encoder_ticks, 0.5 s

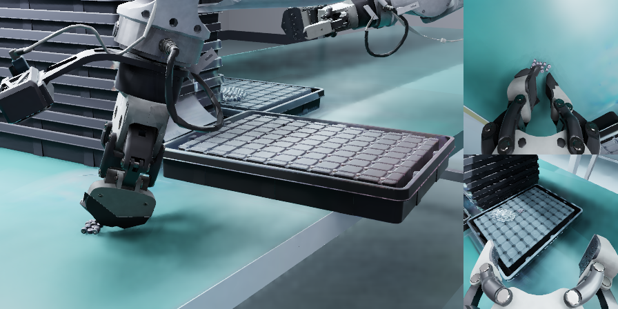R joints -134 -77 114 -106 -81 -31 -21, 260 -342 123, 93 26 -24, 27 -96 2, 121. L joints 70 -77 -69 -82 71 38 -70, 432 234 14, 27 10 -96, 34 -94 0, 8. Camera 288 767 233, 6 -96 -29, -100 -7 0
527,1166,3340,838,1126,1699,1810,121,2848,1167,1268,1110,2851,2480,1256,8

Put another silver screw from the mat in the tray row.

527,1166,3340,838,1126,1699,1810,121,2831,1162,1263,1137,2844,2468,1266,7
